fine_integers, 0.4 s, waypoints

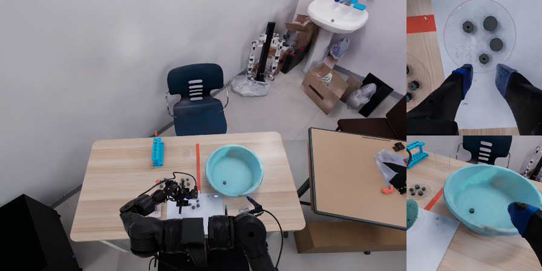R 171 -172 225, 95 27 -18, 30 -95 12, 94. L 240 53 45, -3 -34 -94, -100 10 0, 23. Camera -147 -27 1238, 56 -1 -83, -5 -100 -2
17096,-17169,22471,-22902,-4618,-19409,9420,23958,5336,4541,19258,-21206,3414,2290

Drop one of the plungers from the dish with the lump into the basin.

17096,-17169,22471,-22902,-4618,-19409,9420,23616,5254,1990,19163,-21253,3375,2192
